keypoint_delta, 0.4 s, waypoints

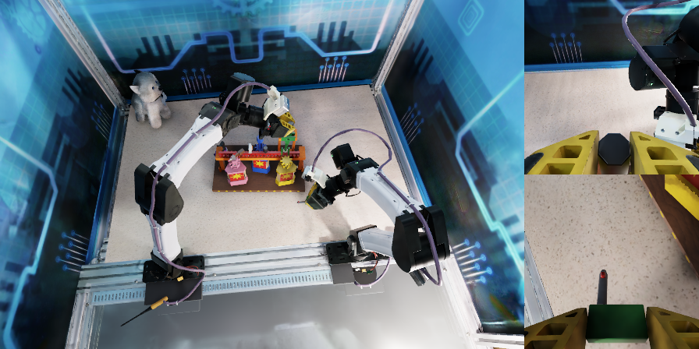R 143 886 372, -63 78 -5, 35 34 87, 35. L 69 666 511, 93 36 -1, -1 -2 -100, 17. Camera 982, -2 89 47, 100 2 0

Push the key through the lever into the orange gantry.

R484479494585558539572529473 L500500500500500504500500495
